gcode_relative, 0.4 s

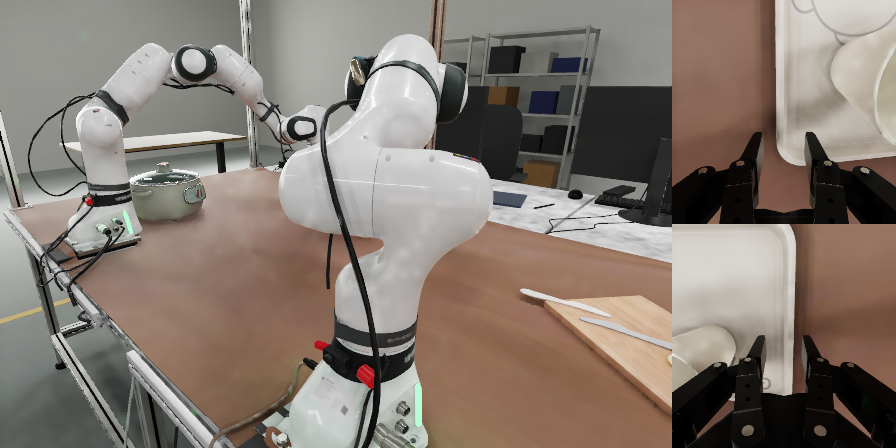R 644 -70 55, 4 16 -99, -24 -96 -17, 36. L 649 239 52, -4 -17 -98, -23 -96 17, 36. Camera -379 -819 469, 68 66 -33, 70 -72 0

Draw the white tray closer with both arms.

T1 G91 G1 X0.2 Y0.3 Z-22.8 A0.0 B0.0 C0.0 S35.7
T2 G91 G1 X-0.6 Y-1.8 Z-23.0 A0.0 B0.0 C0.0 S35.8
